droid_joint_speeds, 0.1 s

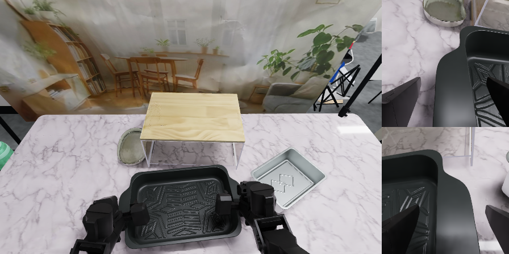R joints 9 74 18 20 -4 10, 322 -162 57, 78 18 -60, 10 -98 -17, 73. L joints -5 58 8 16 -4 -15, 281 210 56, 83 0 -56, 11 -98 17, 74. Camera 12 -13 721, 68 1 -73, 1 -100 -1

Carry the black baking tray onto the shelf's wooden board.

[-0.01, 0.19, -0.03, 0.20, -0.01, 0.00, 0.17, 0.01, 0.23, -0.09, 0.30, 0.00, 0.01, 0.16]
